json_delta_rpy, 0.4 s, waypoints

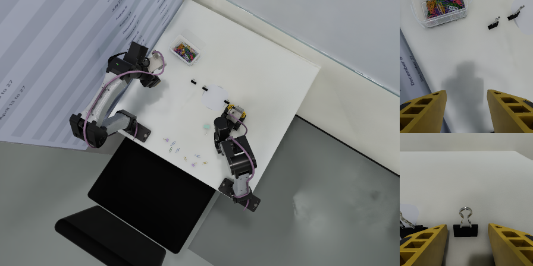R 348 -92 14, 94 -1 -33, 0 -100 4, 50. L 243 304 173, 37 -14 -92, -37 -93 -1, 49. Camera 16 -75 1213, 11 7 -99, 53 -85 0

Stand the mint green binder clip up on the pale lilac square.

{"right": {"position": {"x": -46.3, "y": -28.3, "z": 17.7}, "rotation": {"roll": -4.0, "pitch": 9.4, "yaw": 1.4}}, "left": {"position": {"x": -21.3, "y": -101.5, "z": -24.7}, "rotation": {"roll": 6.5, "pitch": 14.8, "yaw": -45.4}, "grip": 0.47}}
